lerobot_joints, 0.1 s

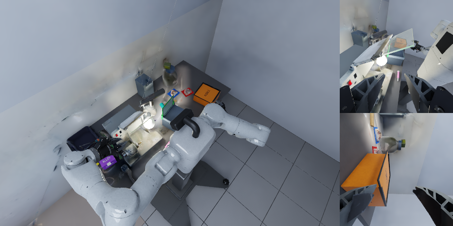R joints 8 68 -61 -102 -42 -10 -55, 109 -536 148, 93 -36 -1, 1 0 100, 78. L joints 70 42 -56 -110 -96 -3 -83, 260 243 415, 4 -88 -48, -96 -17 24, 39. Camera -181 348 1260, 38 -41 -83, -72 -69 1
{"right_j1.pos": 8.5, "right_j2.pos": 67.9, "right_j3.pos": -60.5, "right_j4.pos": -102.2, "right_j5.pos": -42.3, "right_j6.pos": -9.6, "right_j7.pos": -54.6, "right_grip.pos": 99, "left_j1.pos": 69.8, "left_j2.pos": 41.6, "left_j3.pos": -56.4, "left_j4.pos": -110.0, "left_j5.pos": -96.4, "left_j6.pos": -2.7, "left_j7.pos": -82.9, "left_grip.pos": 50}

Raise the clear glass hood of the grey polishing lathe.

{"right_j1.pos": 8.5, "right_j2.pos": 67.9, "right_j3.pos": -60.5, "right_j4.pos": -102.2, "right_j5.pos": -42.3, "right_j6.pos": -9.6, "right_j7.pos": -54.6, "right_grip.pos": 99, "left_j1.pos": 70.0, "left_j2.pos": 42.0, "left_j3.pos": -56.8, "left_j4.pos": -109.4, "left_j5.pos": -96.1, "left_j6.pos": -2.5, "left_j7.pos": -83.3, "left_grip.pos": 100}
